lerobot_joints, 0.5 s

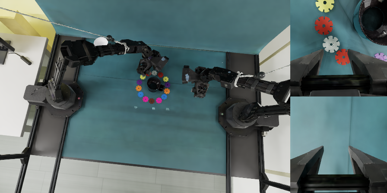R joints -30 -11 46 10 44 -37, 125 -214 71, 0 21 -98, 100 0 0, 42. L joints 32 32 -2 -24 54 76, 207 10 26, -20 -30 -93, -85 52 2, 42. Camera -217 17 1048, 26 2 -97, 11 -99 1
{"right_j1.pos": -30.1, "right_j2.pos": -10.6, "right_j3.pos": 46.4, "right_j4.pos": 9.8, "right_j5.pos": 43.8, "right_j6.pos": -36.7, "right_grip.pos": 65, "left_j1.pos": 31.9, "left_j2.pos": 31.6, "left_j3.pos": -2.0, "left_j4.pos": -24.2, "left_j5.pos": 53.8, "left_j6.pos": 76.1, "left_grip.pos": 65}

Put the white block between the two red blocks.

{"right_j1.pos": -30.1, "right_j2.pos": -10.6, "right_j3.pos": 46.4, "right_j4.pos": 9.9, "right_j5.pos": 43.8, "right_j6.pos": -36.7, "right_grip.pos": 65, "left_j1.pos": 30.3, "left_j2.pos": 7.8, "left_j3.pos": 29.9, "left_j4.pos": -16.7, "left_j5.pos": 41.6, "left_j6.pos": 54.4, "left_grip.pos": 66}
